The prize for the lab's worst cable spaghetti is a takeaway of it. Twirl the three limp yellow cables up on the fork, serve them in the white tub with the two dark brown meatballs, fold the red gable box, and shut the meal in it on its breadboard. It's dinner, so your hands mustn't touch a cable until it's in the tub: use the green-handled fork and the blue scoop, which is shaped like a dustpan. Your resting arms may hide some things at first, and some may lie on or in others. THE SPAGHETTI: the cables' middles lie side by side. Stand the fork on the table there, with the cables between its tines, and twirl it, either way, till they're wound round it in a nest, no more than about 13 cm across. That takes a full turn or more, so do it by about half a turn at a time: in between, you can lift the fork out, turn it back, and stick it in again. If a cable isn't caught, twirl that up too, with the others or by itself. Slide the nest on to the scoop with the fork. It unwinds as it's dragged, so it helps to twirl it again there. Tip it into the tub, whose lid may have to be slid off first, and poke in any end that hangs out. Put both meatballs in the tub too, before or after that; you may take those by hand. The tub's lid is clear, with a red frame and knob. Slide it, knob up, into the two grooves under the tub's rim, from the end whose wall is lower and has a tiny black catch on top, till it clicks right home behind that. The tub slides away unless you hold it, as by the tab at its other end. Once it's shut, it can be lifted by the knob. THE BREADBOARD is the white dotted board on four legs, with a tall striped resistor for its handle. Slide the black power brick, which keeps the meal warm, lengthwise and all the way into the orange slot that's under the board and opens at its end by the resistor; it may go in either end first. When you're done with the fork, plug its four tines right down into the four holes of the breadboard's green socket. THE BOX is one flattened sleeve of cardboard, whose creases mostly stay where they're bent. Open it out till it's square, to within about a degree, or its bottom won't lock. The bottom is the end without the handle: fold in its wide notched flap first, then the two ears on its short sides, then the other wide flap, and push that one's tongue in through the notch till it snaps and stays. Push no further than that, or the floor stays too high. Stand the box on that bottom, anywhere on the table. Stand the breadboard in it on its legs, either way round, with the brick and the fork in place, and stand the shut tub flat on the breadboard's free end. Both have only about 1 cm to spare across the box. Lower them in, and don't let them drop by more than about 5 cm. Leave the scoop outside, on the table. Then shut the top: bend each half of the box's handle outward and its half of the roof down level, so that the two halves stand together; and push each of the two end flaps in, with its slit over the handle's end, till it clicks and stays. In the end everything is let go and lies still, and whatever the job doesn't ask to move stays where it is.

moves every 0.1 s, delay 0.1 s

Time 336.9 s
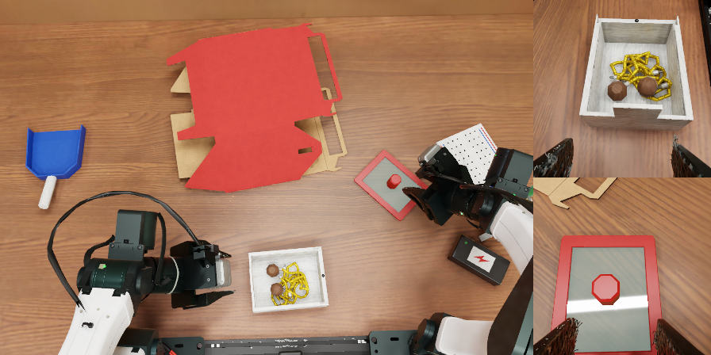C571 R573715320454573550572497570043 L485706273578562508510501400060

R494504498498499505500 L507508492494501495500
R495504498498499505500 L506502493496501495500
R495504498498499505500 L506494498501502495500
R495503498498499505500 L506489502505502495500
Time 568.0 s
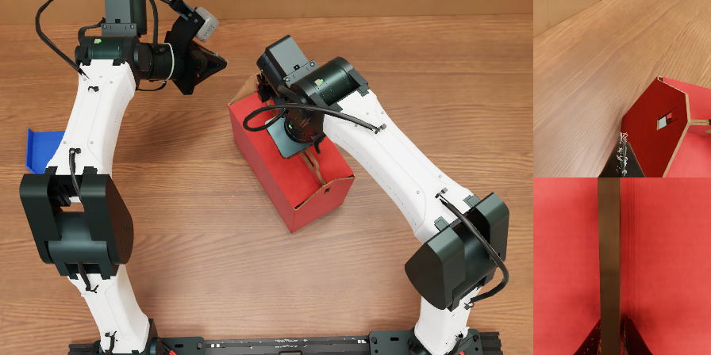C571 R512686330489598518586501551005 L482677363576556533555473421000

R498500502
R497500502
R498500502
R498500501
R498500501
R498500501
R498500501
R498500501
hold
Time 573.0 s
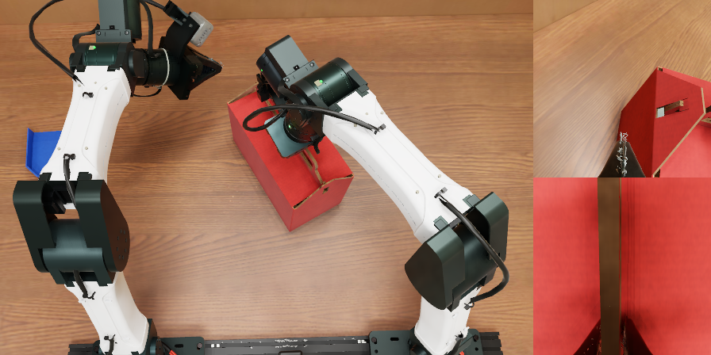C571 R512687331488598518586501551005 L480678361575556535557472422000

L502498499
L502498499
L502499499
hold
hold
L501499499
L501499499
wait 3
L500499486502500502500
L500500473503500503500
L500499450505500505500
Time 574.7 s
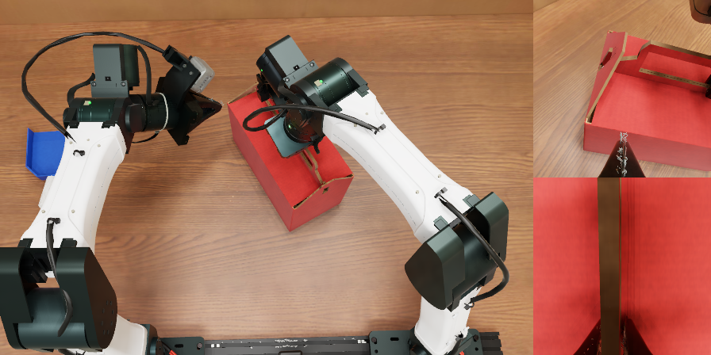C571 R512687331488598518586501551005 L481676335573557538557481420000

L509504436507497508500
L517505442507496507500
L522506448506495507500
L527507456504494507500
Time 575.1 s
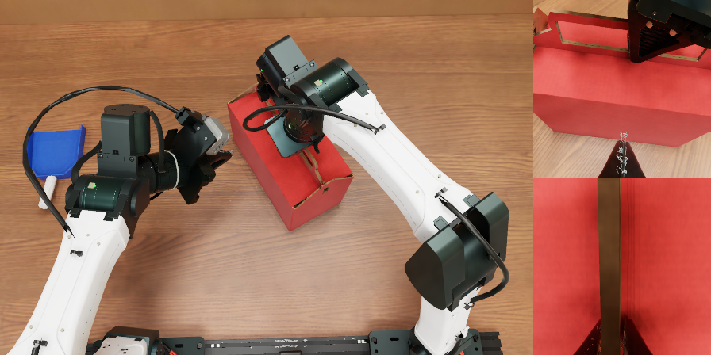C571 R512687331488598518586501551005 L487675315571556542555493417000

L529509463503492507500
L531510472503490506500
L531510478503488506500
L533508484503486506500
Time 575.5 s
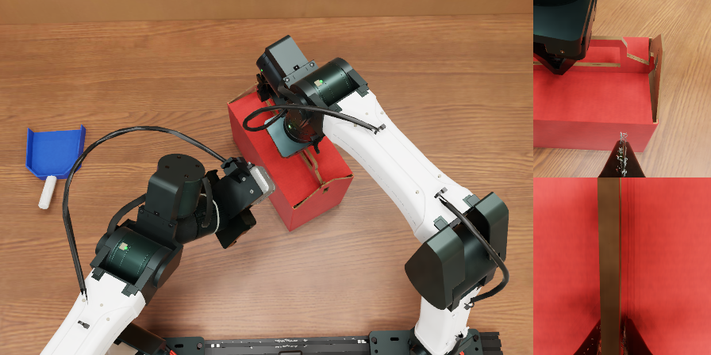C571 R512687331488598518586501551005 L502674300571556543551503414000

L535505488504485506500
L531505492504485505500
L526502496505485504500
L518494502506485502500
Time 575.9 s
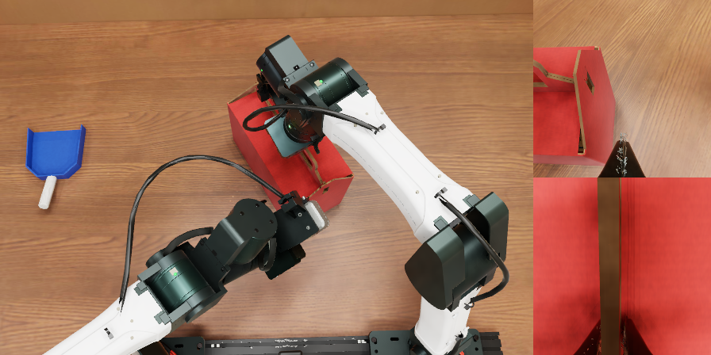C571 R512687331488598518586501551005 L518678290567560545550509414000

L513490505506487500500
L504490509505488499500
L500491509504491498500
L497492509503493498500
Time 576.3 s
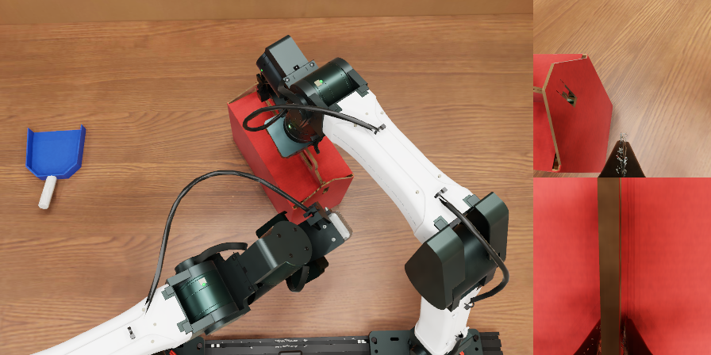C571 R512687331488598518586501551005 L523678289562560551555513418000

L497493508502495498500
L497494507502495498500
L498494506502495498500
L498494506502496498500
L498494507502495498500
L498494506502495498500
L498494506502496499500
L498494506502495499500
L498494506502495498500
L498494507502495498500
L498494506502496498500
L498494506502496499500
L498494506502496499500
L498494506502496498500
L499501514501495499500
L500508521501495500500
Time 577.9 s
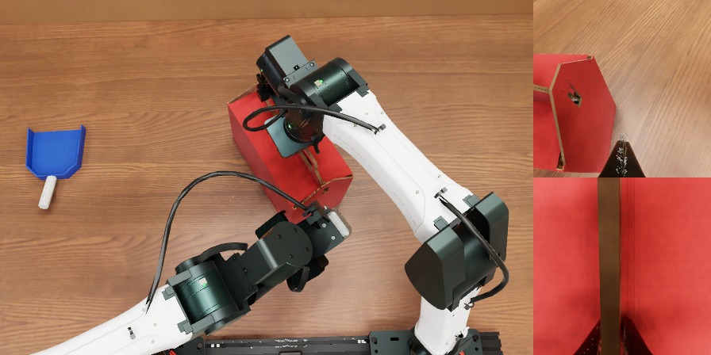C571 R512687331488598518586501551005 L523677290561559553557513419000

L502513527501495500500
L503514527501496500500
L502509525
L501503523501499500500
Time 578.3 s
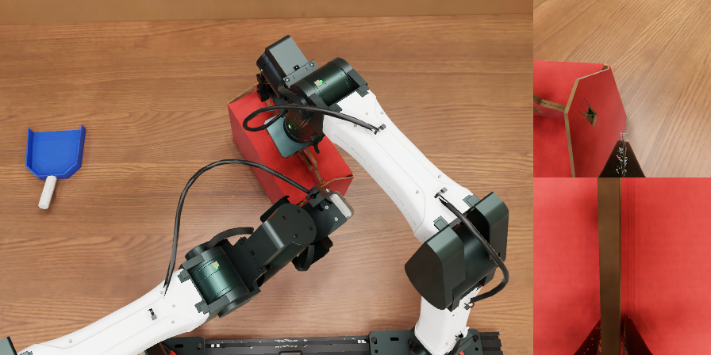C571 R512687331488598518586501551005 L524681297559559555560513421000

L499495521
L497489519503499497500
L495489517503499498500
L494492517503499498500
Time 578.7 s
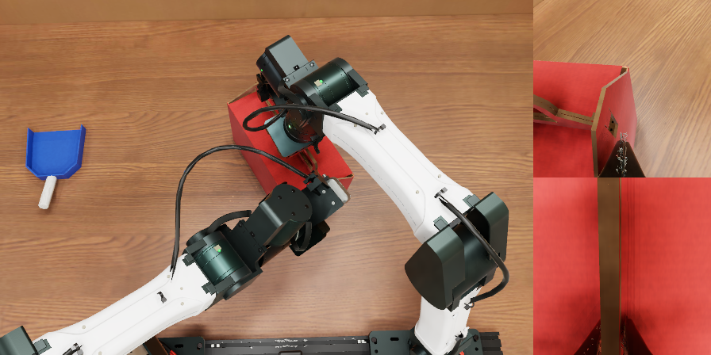C571 R512687331488598518586501551005 L523682303559559555560513421000

L494495517
L493499517502499499500
L491505515501498501500
L489510514500498502500
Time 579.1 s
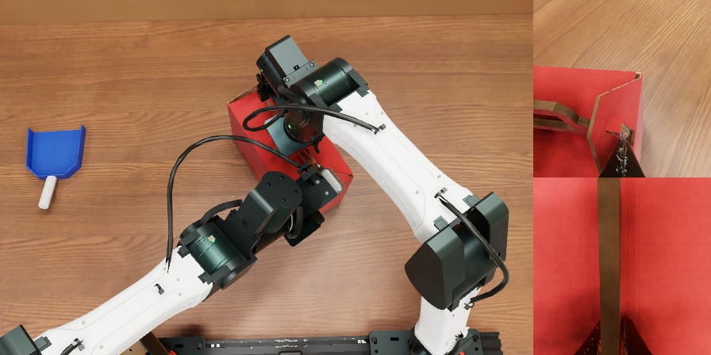C571 R512687331488598518586501551005 L522682307561558554559512420000

L489511513
L488513513500498502500
L488513511500496503500
L487513509500495504500
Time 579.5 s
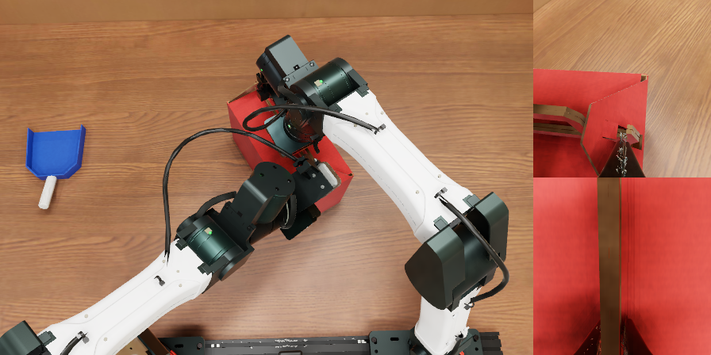C571 R512686331488597519586500550005 L522682308564557552557510418000

L491505503502494503500
L495497497503493502500
L498492491503493502500
L500487486503493500500
